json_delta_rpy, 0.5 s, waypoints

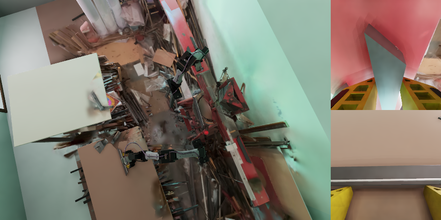R -655 -151 -66, -86 -1 -51, -1 100 0, 94. L 276 478 16, 7 24 -97, -100 -2 -7, 27. Camera -248 -97 1397, 7 17 -98, 93 -36 0

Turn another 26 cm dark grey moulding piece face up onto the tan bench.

{"right": {"position": {"x": -9.0, "y": 3.2, "z": -1.2}, "rotation": {"roll": -0.1, "pitch": -0.2, "yaw": -1.6}}, "left": {"position": {"x": 0.0, "y": -0.1, "z": 0.0}, "rotation": {"roll": -0.1, "pitch": 0.0, "yaw": -0.1}, "grip": 0.00}}
